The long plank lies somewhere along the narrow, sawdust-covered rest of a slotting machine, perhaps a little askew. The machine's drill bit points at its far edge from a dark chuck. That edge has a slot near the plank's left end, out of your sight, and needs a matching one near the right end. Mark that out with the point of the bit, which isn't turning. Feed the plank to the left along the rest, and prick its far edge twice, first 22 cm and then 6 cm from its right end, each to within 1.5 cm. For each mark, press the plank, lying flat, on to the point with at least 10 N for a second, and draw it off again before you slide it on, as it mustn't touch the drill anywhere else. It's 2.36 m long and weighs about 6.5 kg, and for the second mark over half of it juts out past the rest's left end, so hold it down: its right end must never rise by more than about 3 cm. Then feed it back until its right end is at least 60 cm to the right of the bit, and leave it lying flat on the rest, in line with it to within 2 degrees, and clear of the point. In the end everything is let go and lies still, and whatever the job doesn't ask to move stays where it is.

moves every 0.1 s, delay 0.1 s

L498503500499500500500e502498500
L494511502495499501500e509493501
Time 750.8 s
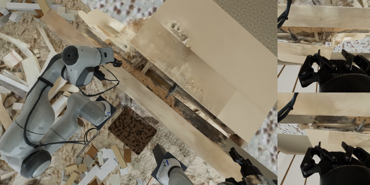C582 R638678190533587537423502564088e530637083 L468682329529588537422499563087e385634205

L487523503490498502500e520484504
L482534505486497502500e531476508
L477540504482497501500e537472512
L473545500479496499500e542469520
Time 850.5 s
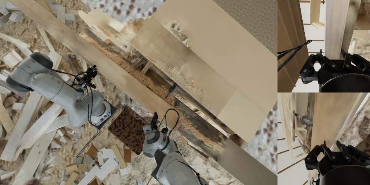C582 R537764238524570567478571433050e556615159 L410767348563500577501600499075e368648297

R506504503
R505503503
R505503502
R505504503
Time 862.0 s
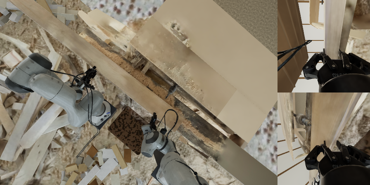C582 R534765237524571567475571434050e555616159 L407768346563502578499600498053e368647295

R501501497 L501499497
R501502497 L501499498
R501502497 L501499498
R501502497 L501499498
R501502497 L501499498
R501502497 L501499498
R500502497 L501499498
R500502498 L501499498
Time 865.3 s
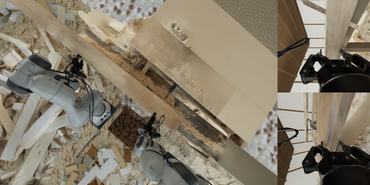C582 R536770240545535583484594469072e533631172 L369767375534500594500600500076e365650295

R501499502506502497500 L490502514
R501501502505502497500 L489502515
R500501501504502498500 L491502513
R501498502503502498500 L493501510
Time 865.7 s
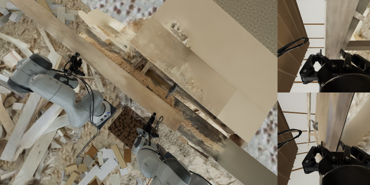C582 R537771241548527583487596476072e529635173 L366768380534500594500600500076e365652296

R500498502503501498500 L494501509
R500500502507502496500 L496501507
R502499502510504494500 L498501505
R501500502511504493495 L498501503
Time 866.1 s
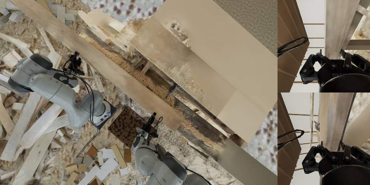C582 R538770242552517584492599485072e525640174 L365768381534500594500600500076e365652296

R500498503510504494495 L498501503
R501495503508504495489 L498501503
R500495502506503496493 L498500503
R500496500505502497460 L498500503499499500460
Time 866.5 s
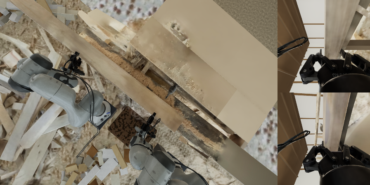C582 R538769242557503582499600497059e518648176 L365768381533500594500600500076e365652297

R500498499504501498460 L499500503499500500460
R500500500502501499460 L498500502499500500460
R500500500500500500460 L498500502499500500460
R500500500500500500460 L499500501499499500460
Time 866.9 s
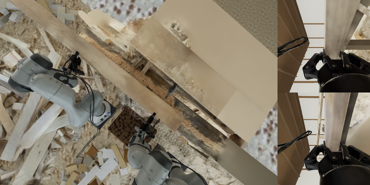C582 R538768242558500581500600500053e517650176 L365768382533500594500600500053e365652297

R500500500500500500460 L499501501499499500460
L499501501499499500460
hold
hold
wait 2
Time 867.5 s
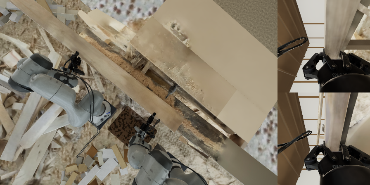C582 R538768242558500581500600500053e517650176 L365768382533500594500600500053e365652297

hold
hold
hold
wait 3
L499500501500500500523
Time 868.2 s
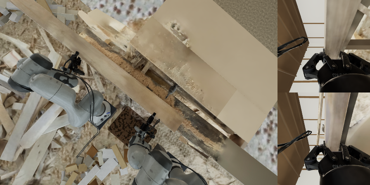C582 R538768242558500581500600500053e517650176 L365768382533501594500600499053e366652297

L499500501500500500523
L499500501500500500523
L501497501502501500515
L502497500502501500506
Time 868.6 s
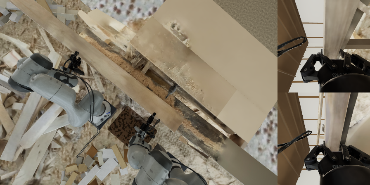C582 R538768242558500581501600500053e517650176 L365768382533501595500600498076e366652297

L501499499
hold
hold
hold
hold
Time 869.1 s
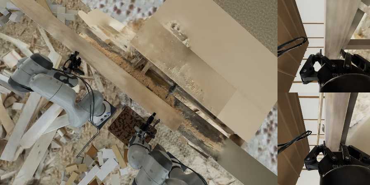C582 R538768242558500581500600500053e517650176 L365768382533501594500600499076e366652297

hold
hold
L491499504
L481499508
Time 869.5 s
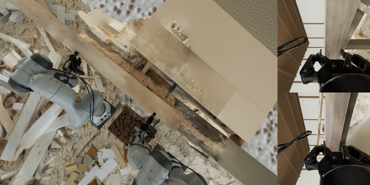C582 R538768242558500581501600500053e517650176 L364768382533500594500600500076e365653297

L473500515
L473501520
L475501522
L475501522
